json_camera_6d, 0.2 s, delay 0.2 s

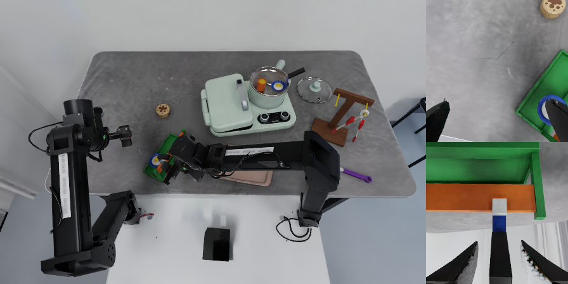R -157 52 797, -67 -1 74, -47 78 -42, 39. L -320 -4 740, -8 0 100, 98 -18 8, 88. Camera 860, -1 -49 -87
{"right": {"position": [-0.157, 0.052, 0.797], "rotation": [0.573, 0.627, 0.528, -0.468, 0.779, -0.418], "gripper": 0.039}, "left": {"position": [-0.320, -0.004, 0.740], "rotation": [-0.182, -0.983, -0.014, 0.980, -0.182, 0.078], "gripper": 0.088}}

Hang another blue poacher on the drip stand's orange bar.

{"right": {"position": [-0.132, 0.043, 0.764], "rotation": [0.552, 0.676, 0.489, -0.512, 0.737, -0.441], "gripper": 0.040}, "left": {"position": [-0.320, -0.004, 0.740], "rotation": [-0.182, -0.983, -0.014, 0.980, -0.182, 0.079], "gripper": 0.088}}
